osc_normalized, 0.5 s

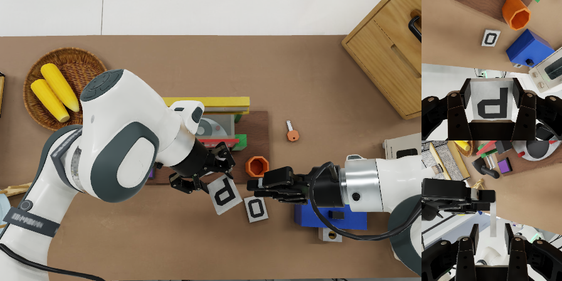R 456 -77 302, -5 87 -50, -40 -47 -78, 37. L 470 0 251, -41 -47 -78, 49 -83 24, 60. Camera 484 11 870, 13 1 -99, -1 -100 -1

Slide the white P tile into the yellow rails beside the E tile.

[-0.020, 0.252, -0.159, 0.010, -0.010, 0.000, 0.15, 0.000, 0.000, -0.001, 0.000, 0.000, 0.000, 0.54]
